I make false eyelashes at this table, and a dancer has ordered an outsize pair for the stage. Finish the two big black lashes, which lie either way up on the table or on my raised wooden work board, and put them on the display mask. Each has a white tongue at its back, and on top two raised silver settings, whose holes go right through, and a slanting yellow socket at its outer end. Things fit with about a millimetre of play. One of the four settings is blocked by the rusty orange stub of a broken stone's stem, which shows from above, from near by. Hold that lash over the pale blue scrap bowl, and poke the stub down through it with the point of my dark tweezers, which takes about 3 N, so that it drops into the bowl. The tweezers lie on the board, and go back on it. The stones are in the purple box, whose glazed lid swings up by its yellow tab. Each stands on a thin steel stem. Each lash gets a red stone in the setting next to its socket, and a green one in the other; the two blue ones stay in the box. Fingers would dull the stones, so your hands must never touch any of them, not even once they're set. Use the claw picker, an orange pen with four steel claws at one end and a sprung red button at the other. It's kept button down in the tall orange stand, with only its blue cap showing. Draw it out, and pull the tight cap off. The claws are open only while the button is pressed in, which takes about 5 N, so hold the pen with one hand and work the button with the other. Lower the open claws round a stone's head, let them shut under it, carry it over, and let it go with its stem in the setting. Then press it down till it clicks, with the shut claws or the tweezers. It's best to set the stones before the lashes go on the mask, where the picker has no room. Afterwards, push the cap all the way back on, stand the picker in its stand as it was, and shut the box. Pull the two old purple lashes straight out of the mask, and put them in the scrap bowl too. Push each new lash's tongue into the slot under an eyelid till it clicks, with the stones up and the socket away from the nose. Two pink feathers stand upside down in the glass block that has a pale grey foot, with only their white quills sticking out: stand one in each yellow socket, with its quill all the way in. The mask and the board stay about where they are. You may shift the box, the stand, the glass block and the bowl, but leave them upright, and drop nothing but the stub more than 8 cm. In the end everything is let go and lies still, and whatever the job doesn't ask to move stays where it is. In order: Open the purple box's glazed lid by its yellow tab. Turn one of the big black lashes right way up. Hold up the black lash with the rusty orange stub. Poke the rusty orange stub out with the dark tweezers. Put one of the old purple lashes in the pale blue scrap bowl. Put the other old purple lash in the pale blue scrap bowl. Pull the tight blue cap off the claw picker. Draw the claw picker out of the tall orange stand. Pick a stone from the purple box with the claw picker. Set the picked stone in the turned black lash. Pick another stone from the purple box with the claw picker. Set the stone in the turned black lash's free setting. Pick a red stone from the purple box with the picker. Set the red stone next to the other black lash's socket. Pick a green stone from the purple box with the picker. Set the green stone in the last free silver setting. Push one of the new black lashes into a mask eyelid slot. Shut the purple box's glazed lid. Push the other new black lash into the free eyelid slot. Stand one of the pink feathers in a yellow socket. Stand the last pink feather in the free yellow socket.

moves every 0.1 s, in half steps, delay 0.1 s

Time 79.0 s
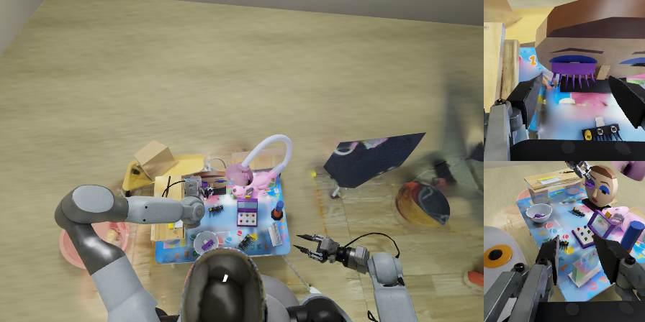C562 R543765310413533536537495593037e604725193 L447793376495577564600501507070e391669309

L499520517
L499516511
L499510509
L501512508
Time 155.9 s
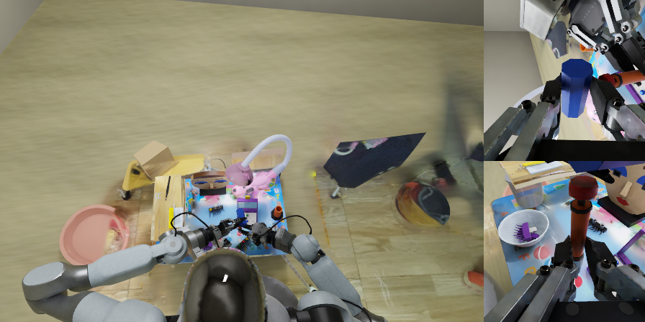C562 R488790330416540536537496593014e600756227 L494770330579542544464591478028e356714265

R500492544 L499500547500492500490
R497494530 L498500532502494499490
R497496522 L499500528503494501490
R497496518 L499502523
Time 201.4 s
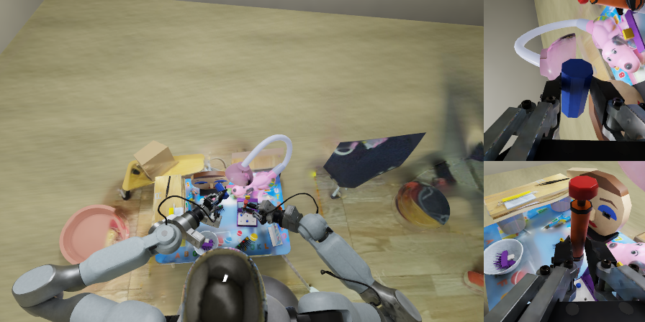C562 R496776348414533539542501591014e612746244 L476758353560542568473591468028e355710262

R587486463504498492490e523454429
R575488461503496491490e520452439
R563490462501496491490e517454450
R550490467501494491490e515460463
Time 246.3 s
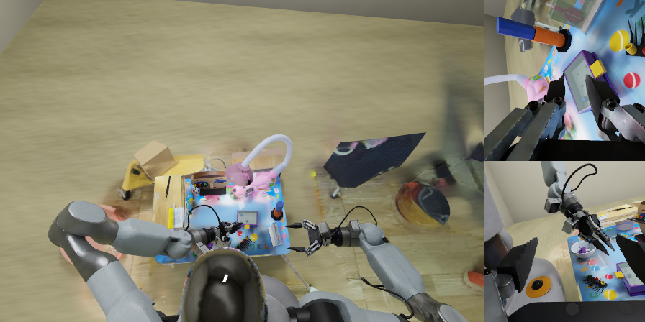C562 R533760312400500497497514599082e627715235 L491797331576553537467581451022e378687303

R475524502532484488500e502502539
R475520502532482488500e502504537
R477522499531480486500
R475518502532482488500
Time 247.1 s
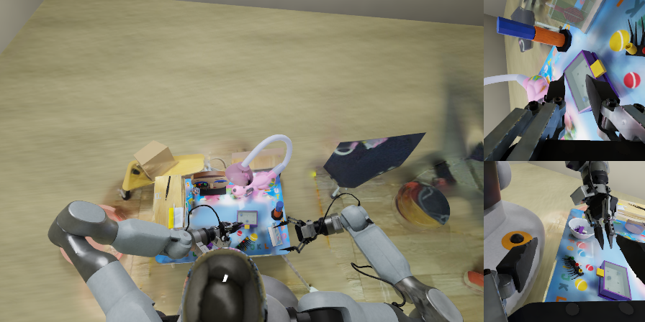C562 R524771312406526478471472591082e625722246 L491797331576553537467581451022e378687303

R479516501532480488500
R477514499532482489500
R479514499532482489500
R479514499532480489500e495508518
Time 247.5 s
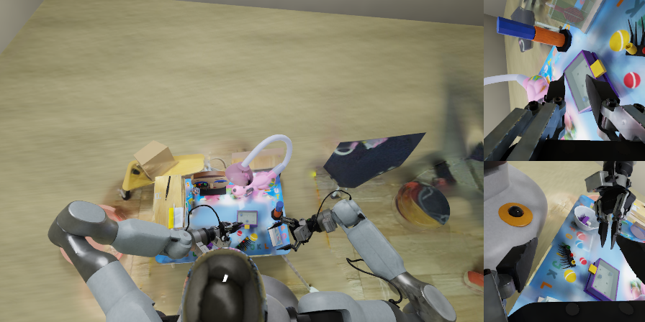C562 R521776312413542474455456578082e624725249 L491797331576553537467581451022e378687303

R477514501532480489500e495506518
R480516498532480488500
R479514499530480490500
R479514499530480490500
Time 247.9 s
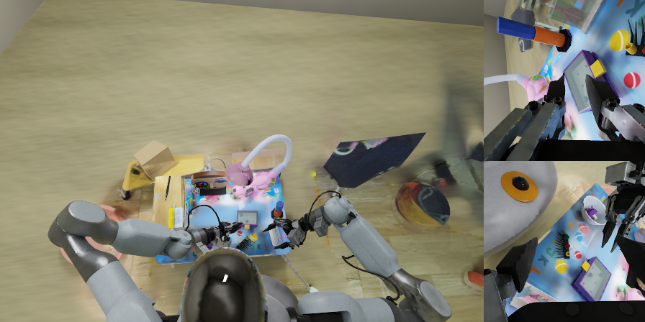C562 R518781313422556473441445559082e623728252 L491797331576553537467581451022e378687303

R479514499532480489500
R479512499532480489500e497506509
R479512499532480489500e497504509
R482516497532480489500
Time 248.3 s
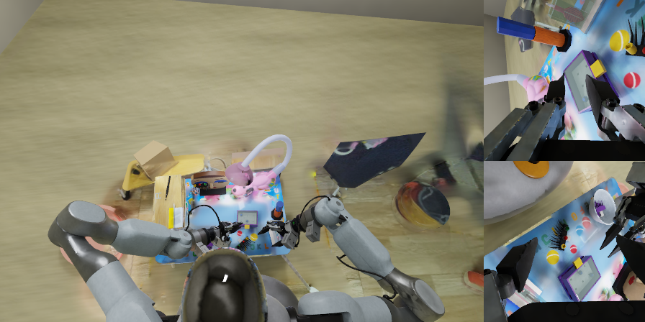C562 R515785313431569478429440536082e621731254 L491797331576553537467581451022e378687303

R478514497530480490500
R478514497530480490500
R478514497532480489500e494510506
R478516497530480490500e497504505
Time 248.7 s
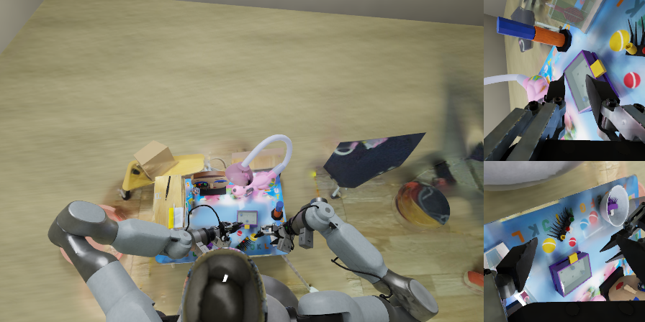C562 R512789314440579487420442512082e619735254 L491797331576553537467581451022e378687303

R479516494530480488500
R476516497530480490500
R473516494531478492500
R475518494530480490500e500500506
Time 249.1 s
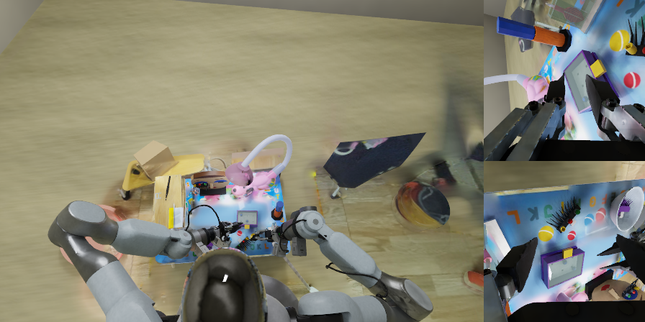C562 R510794315449586499415450487082e617738254 L491797331576553537467581451022e378687303

R475518494530480490500e506490511
R479520494530478488500
R475520494529478491500
R470520493529480491500e496506506
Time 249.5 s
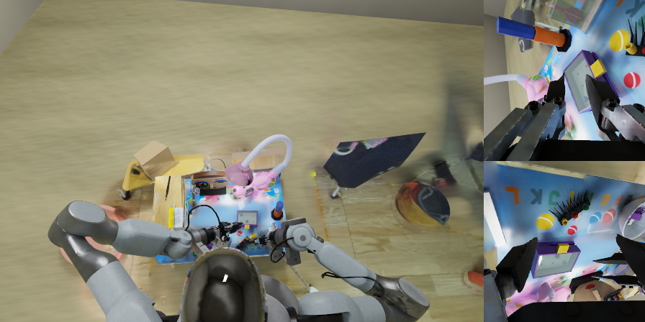C562 R507799317457589513414464464082e616739255 L491797331576553537467581451022e378687303

R472522492529480491500e500498513
R472522492529478491500
R473526494528478489500
R468526494527480491500e496502520
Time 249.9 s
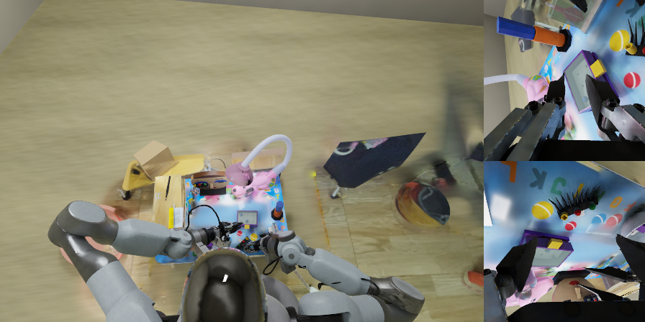C562 R502803318462588528418482446082e615741256 L491797331576553537467581451022e378687303

R470524493521482493500e501492529
R484522495516486492500
R485518499513490496500
R484514497510492499500e500490525
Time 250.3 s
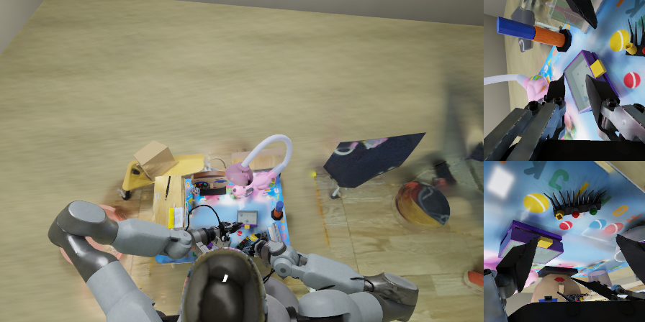C562 R498808318463585538424496435082e614741259 L491797331576553537467581451022e378687303

R489512497508494498500e502486533
R494512500507494496500
R492508501510494497500
R489508499508494498500
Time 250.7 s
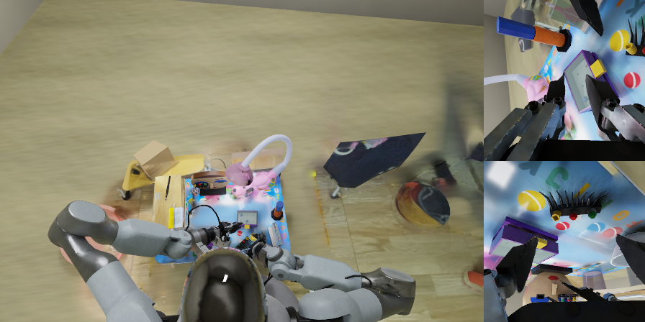C562 R496810318463583542427502431082e614740263 L491797331576553537467581451022e378687303

R489510497506494498500e498492526
R494506500e500490525
hold
hold
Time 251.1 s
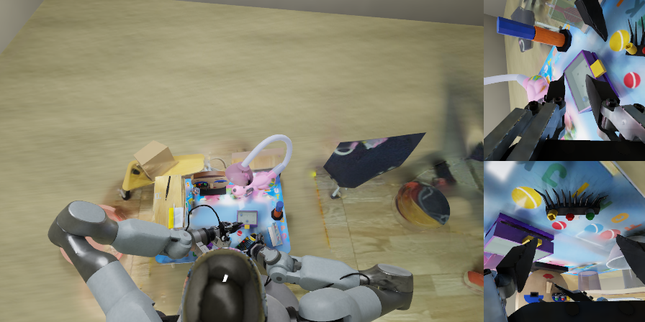C562 R495811318462582544430505429082e614740266 L491797331576553537467581451022e378687303

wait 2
R501524502
R501548502
R499552498
R497542499
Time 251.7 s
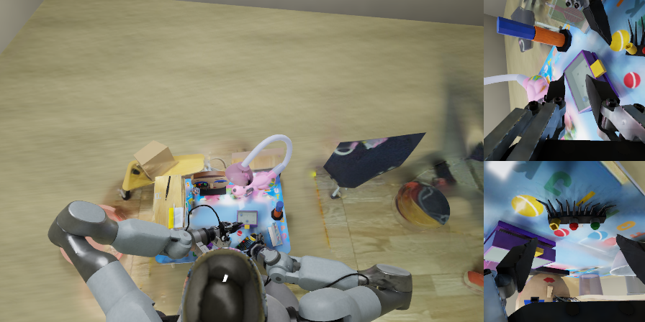C562 R495816319462581544430506429082e613740267 L491797331576553537467581451022e378687303

R496528501e493502517
R496522501e494498521
R497512503
R496508501
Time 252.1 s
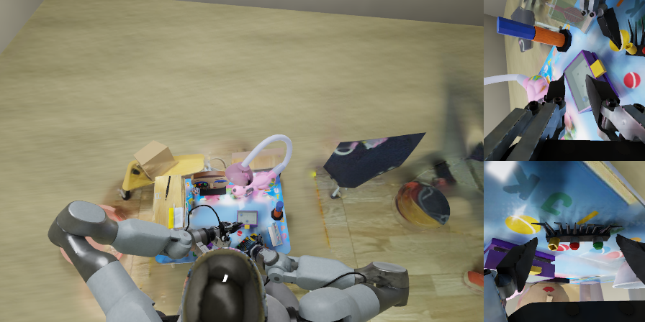C562 R494822320462582544430506429082e612741269 L491797331576553537467581451022e378687303

R496504501500500500468
R496502501500500500468
R496500499501500502476
R497500499500500500483
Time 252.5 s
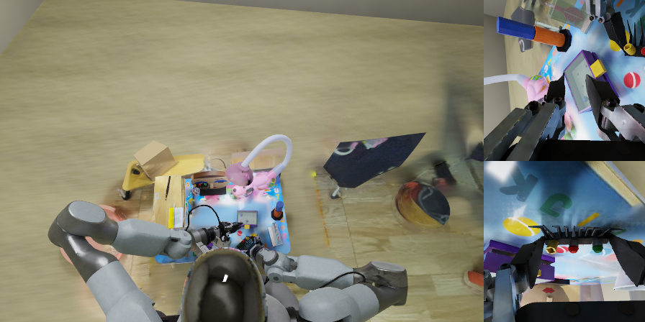C562 R494822320462581544429506429068e612742269 L491797331576553537467581451022e378687303

R499502498500500500483
R499500498500500500483
R499468496
R499436496
R492402502e513468519
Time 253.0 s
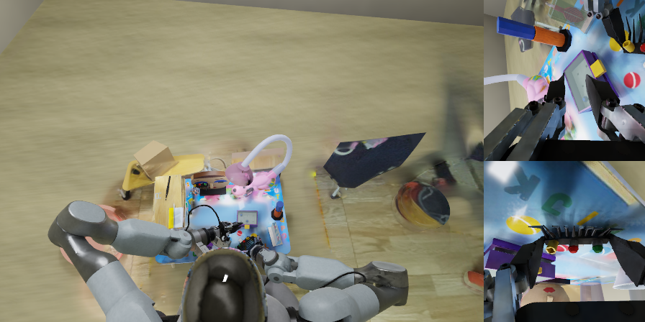C562 R495819319463582544429506430068e612741269 L491797331576553537467581451022e378687303

R492390502e513464527
R492428502
R494472500
hold
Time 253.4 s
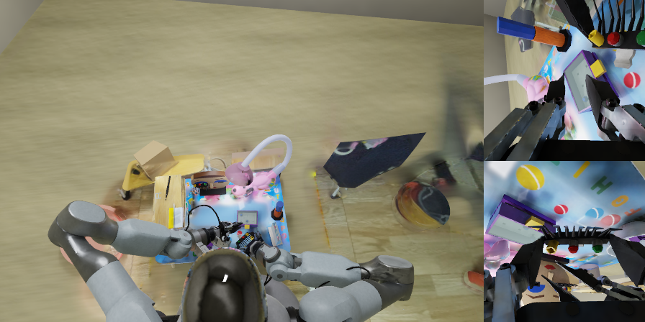C562 R494804320462581544429506430068e614736273 L491797331576553537467581451022e378687303

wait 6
L489498506e496494495
L460492519501500502500e484474482
L422482538502500506500e469450462
L389470553505498509500e457432440
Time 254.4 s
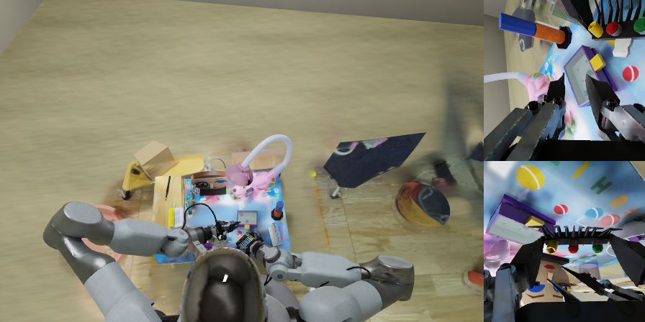C562 R494804320462581544429506429068e614736273 L486796333576554536466580451022e376683299

L368458554504496507500e451428421
L360450542502496506500e450432405
L363444530e451442394
L378442515500498500500e457458394
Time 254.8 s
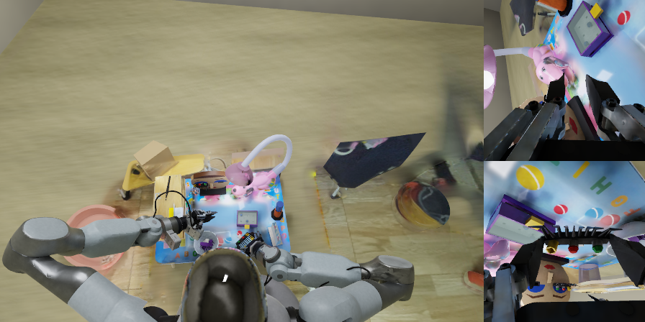C562 R494804320462581544429506429068e614736273 L460786341574556538464580452022e366670283

L398448502499498496500e463476401
L420456493500500494500e469490413
L444468489500500494500e478498433
L467482494e488500462
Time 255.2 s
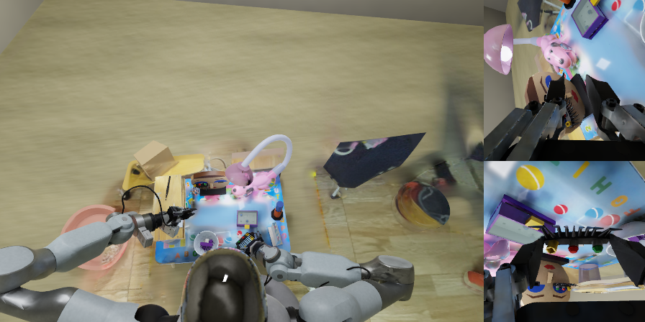C562 R494804320462581544429506429068e614736273 L442776340576553537467581451022e359665265

L485494499e495500485
L494500502
hold
hold
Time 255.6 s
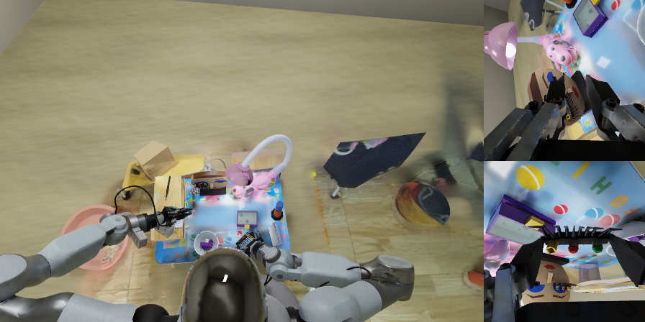C562 R494804320462581544429506429068e614736273 L439774339576553537468581451022e357665260

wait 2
R494500506499502503490e496502508
R478504522496506506490e483510526
R457510543495512510490e466518551
R441514564494518513490e447522576
R433520577491524511490e432516600
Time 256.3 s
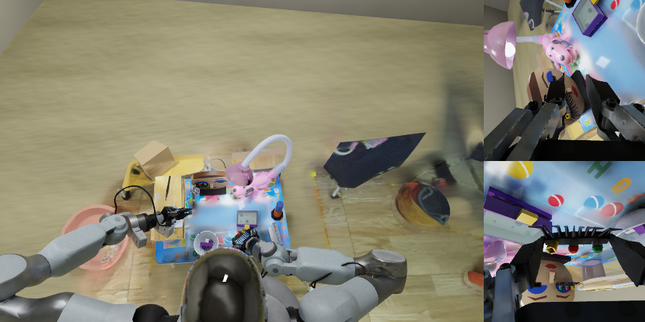C562 R488805325460581543425499434068e609738280 L439775340576553537468581451022e357665260

R427518593492528509490e415502618
R431516603493530504490e401480629
R441510610495530497490e392458632
R456502617499532490490e386436626
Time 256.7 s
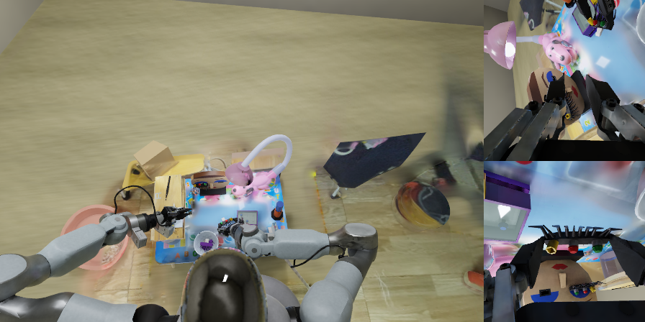C562 R473808342465582545413489452068e592736303 L439775340576553537468581451022e357665261

R472490619504536486490e382418615
R489478615507536483490e386406596
R503466606509534482490e398402574
R510458596511532484490e414410551
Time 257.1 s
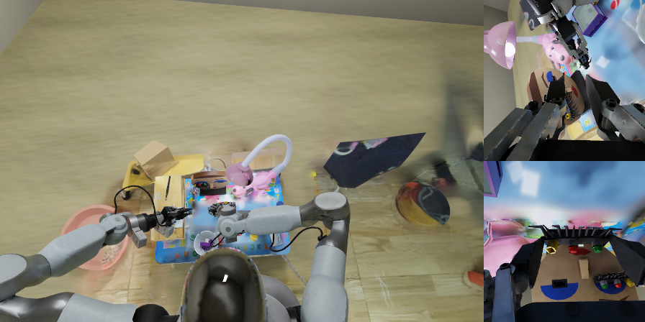C562 R468806363485584551403497476068e570721324 L439775340576553537468581451022e357665261

R512462574511524488490e433428534
R509474546506514494490e461454517
R509490520503506497490e485482507
R504498505
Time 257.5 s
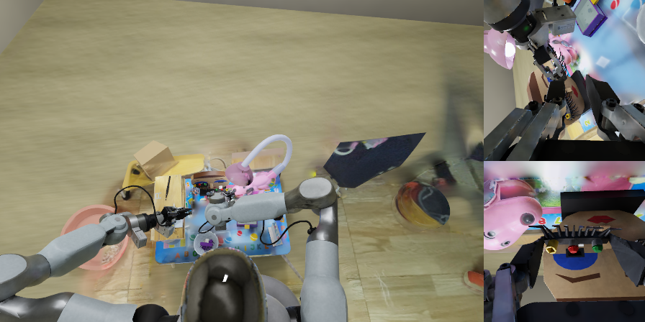C562 R470800375498582557401505490068e558709331 L439775340576553537468581451022e357665261

hold
hold
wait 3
R498500507500500500507
R498500513
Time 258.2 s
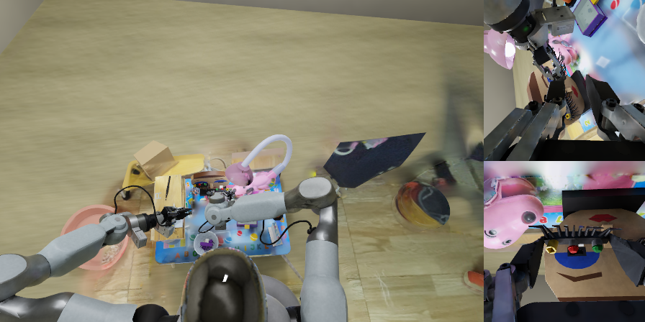C562 R470800375499582557401505490068e558708331 L439775340576553537468581451022e357665261

R498500513
R498498513
R496498512
R497498511e492488502
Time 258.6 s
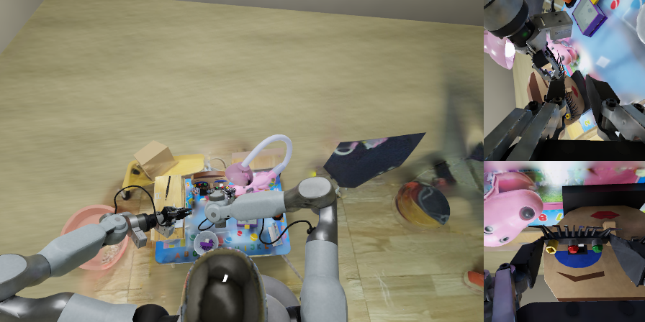C562 R470800377499582557401505490069e557708331 L439775340576553537468581451022e357665261

R497500505e492488502
hold
hold
hold
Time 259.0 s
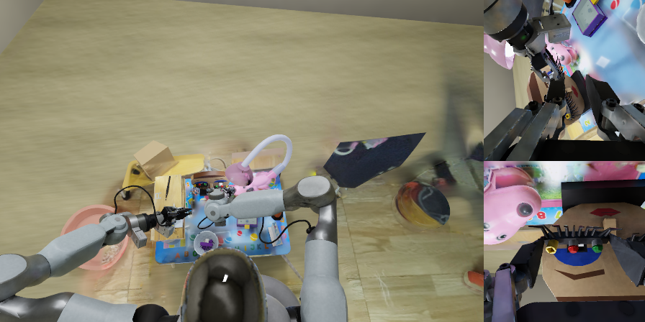C562 R470800378499582557401505490069e556707331 L439775340576553537468581451022e357665261

hold
R499500504
R500500506
R501498508
R499500509
R499500509
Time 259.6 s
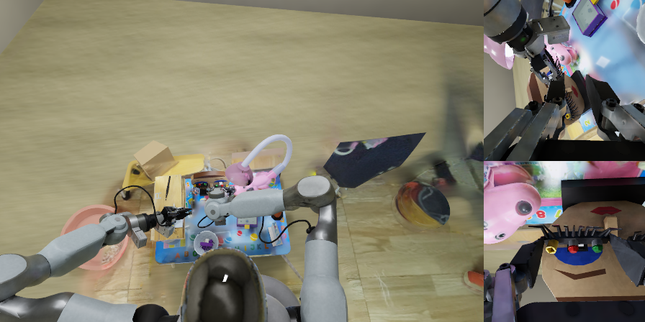C562 R470800380499582557401505490069e556707331 L439775340576553537468581451022e357665261

R499498509
R499498509
R499500511
R499500509
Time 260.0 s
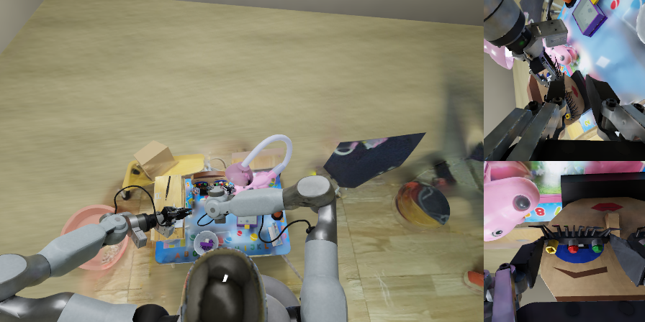C562 R469800381499582557401505490069e556706331 L439775340576553537468581451022e357665261

R501500508
R501500508502500499500
R499500511
R500500506
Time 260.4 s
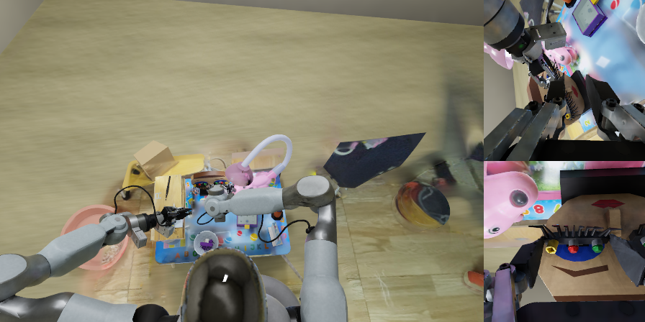C562 R469800383499582558401505490069e556706331 L439775340576553537468581451022e357665261

hold
hold
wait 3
R500500500500500500514
R500500500500500500511
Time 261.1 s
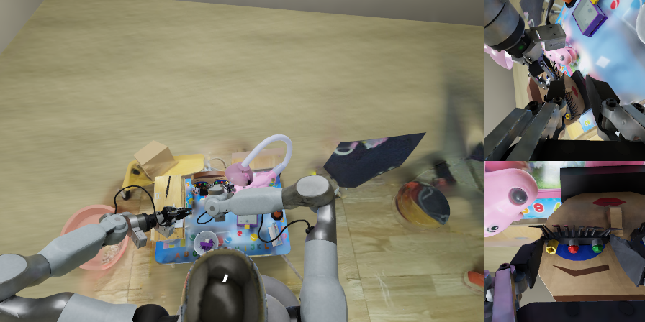C562 R469800383499582558401505490070e556706332 L439775340576553537467581451022e357665261

R500500500500500500508
hold
hold
hold
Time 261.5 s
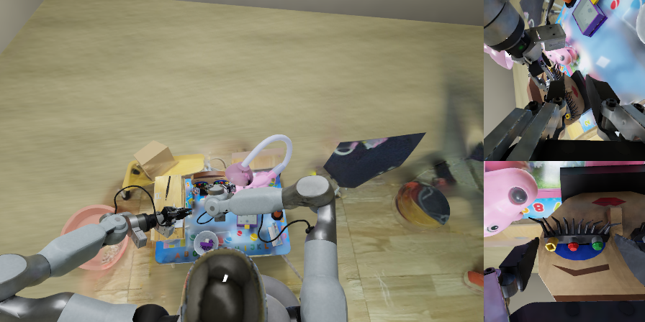C562 R469800383499582558401505490079e556706332 L439775340576553537467581451022e357665261

hold
R500484487
R502468474
R500450462501500502460
R501444458501500502460
R497464472501498502460
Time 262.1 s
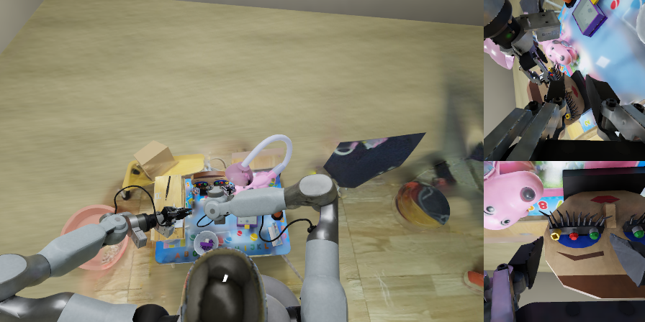C562 R470793378499581558401506491060e557703332 L439775340576553537467581451022e357665261

R496488489500498500475e501482502
R501500497498500501487e498488501
R500498500500500500495
hold
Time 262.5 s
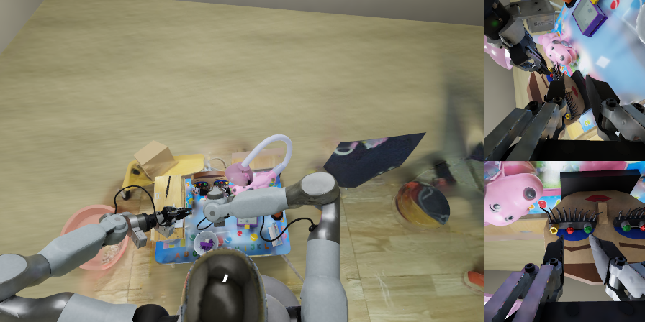C562 R469790376498582558401505490027e558700332 L439775340576553537467581451022e357665261

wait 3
R504504494497502503500e508504498
R518508479484510509500e531512492
R536512457468522519500e562524484
R548504440458530526500e586534472
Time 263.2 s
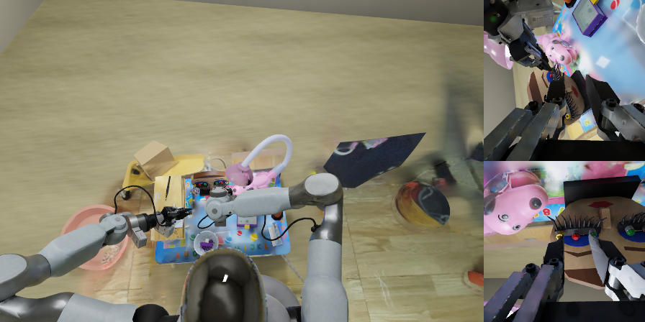C562 R472791372498586551400500496026e563702330 L439775340576553537467581451022e357665261

R552492428452534533500e605538459
R555474423449536538500e615538446
R555454423452536539500e619536432
R553438430456534540500e615530422
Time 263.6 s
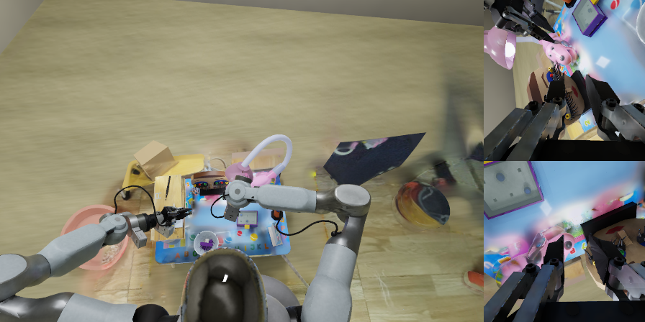C562 R483789357485597519405480524026e583709321 L439775340576553537467581451022e357665261

R548426436460532538500e607522414
R548420448469528535500e593512417
R543426458478522528500e576504424
R534442468485514520500e554500440
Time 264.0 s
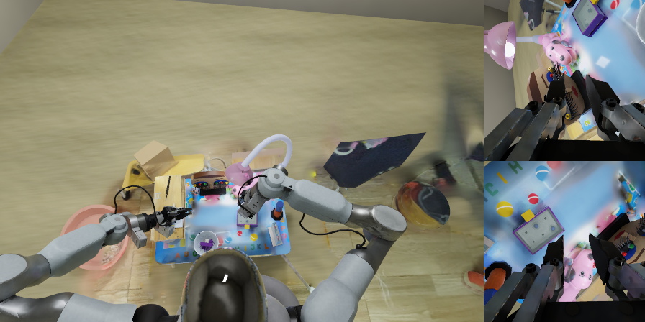C562 R493774344462592499420468551026e603712306 L439775340576553537467581451022e357665261

R519464481491508511500e531500465
R508484493497502505500e513500483
R501496497
hold
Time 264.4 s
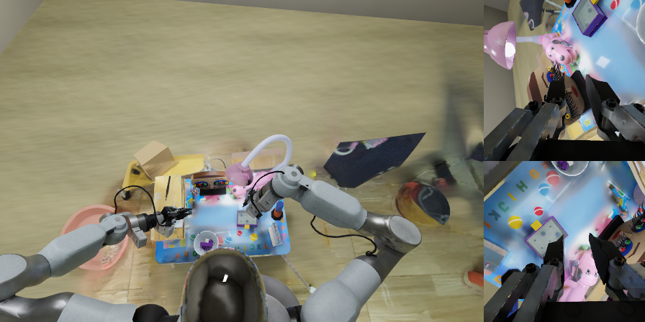C562 R496768341455589496425465556026e609712299 L439775340576553537467581451022e357665261

hold
hold
R511512496494502500500e506500492
R542542482477504501500e519500475
R581576465457510504500e535500453
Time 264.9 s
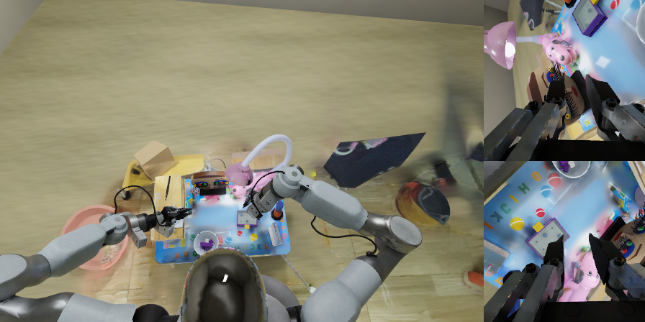C562 R498769339455589492425467558026e610712297 L439775340576553537467581451022e357665261

R613596454443518506500e544498435
R631596451440524511500e547492426
R636586453446530516500e544486422
R630570461454534515500e540482428
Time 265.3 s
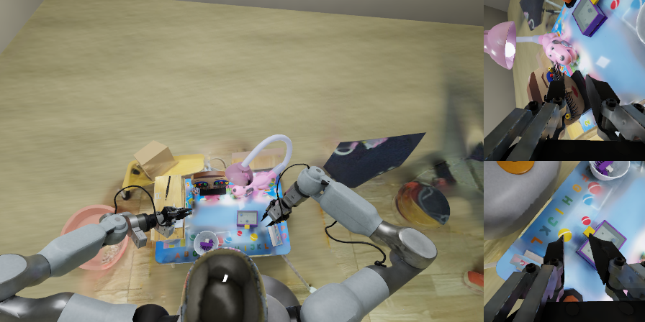C562 R518785329445576466435486574026e618711286 L439775340576553537467581451022e357665261

R609550473468530512500e527482443
R573530485482520508500e516488465
R534514495492510502500e506494485
R508504499
